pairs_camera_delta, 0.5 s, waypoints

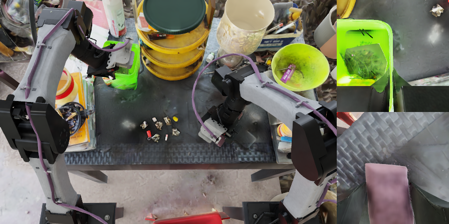R 163 68 815, -30 72 63, -78 -56 26, 64. L -170 -111 757, 55 34 76, -11 94 -33, 1. Camera 815, 1 -35 -94

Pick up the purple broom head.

R: position x=+0 y=+0 z=+0 grip=-14 | L: position x=+51 y=+66 z=-44 rotation rx=+1.9 ry=-0.1 rz=-1.1 grip=-1
